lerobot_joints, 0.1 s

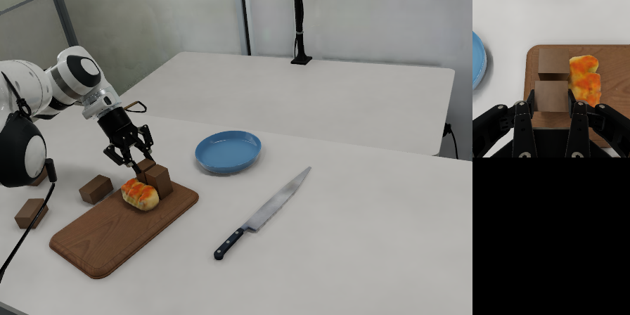R joints 15 41 15 -70 -37 85 133, 641 161 88, -9 -56 -82, -99 14 1, 46. Camera -18 -619 738, 67 49 -56, 51 -85 -12
{"j1.pos": 15.1, "j2.pos": 40.7, "j3.pos": 15.3, "j4.pos": -70.2, "j5.pos": -36.9, "j6.pos": 85.4, "j7.pos": 132.7, "grip.pos": 52}

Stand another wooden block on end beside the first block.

{"j1.pos": 15.1, "j2.pos": 40.7, "j3.pos": 15.3, "j4.pos": -70.2, "j5.pos": -36.9, "j6.pos": 85.4, "j7.pos": 132.7, "grip.pos": 74}
